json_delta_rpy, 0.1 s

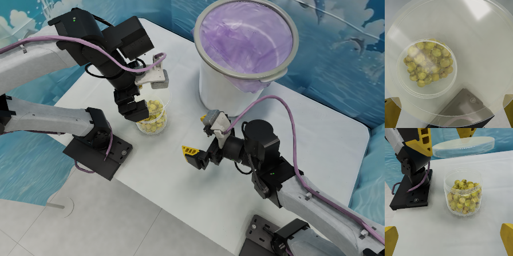R 113 31 176, -1 96 -29, 100 -2 -9, 94. L 120 203 195, 10 -24 -97, -72 -69 10, 93. Camera -99 -69 758, 35 18 -92, 49 -87 1

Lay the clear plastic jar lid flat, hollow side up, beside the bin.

{"right": {"position": {"x": -3.2, "y": -8.8, "z": 11.2}, "rotation": {"roll": 0.7, "pitch": 1.1, "yaw": -0.5}, "grip": 1.00}, "left": {"position": {"x": 0.0, "y": -3.4, "z": 2.4}, "rotation": {"roll": -1.1, "pitch": -0.7, "yaw": -2.3}, "grip": 0.94}}
